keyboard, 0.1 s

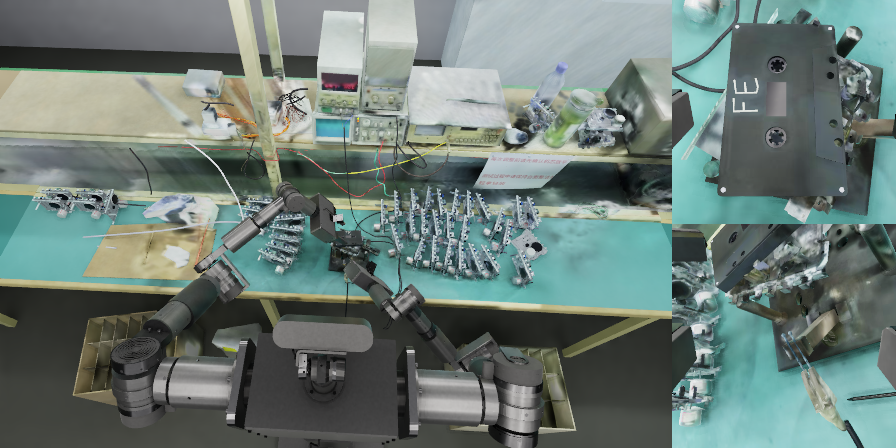R 67 1222 566, -29 60 75, 73 64 -23, 70. L 22 1212 694, 60 80 -4, 6 -10 -99, 77. Camera 1351, 0 86 52, 100 0 0

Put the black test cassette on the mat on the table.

L> f1 s1 x1
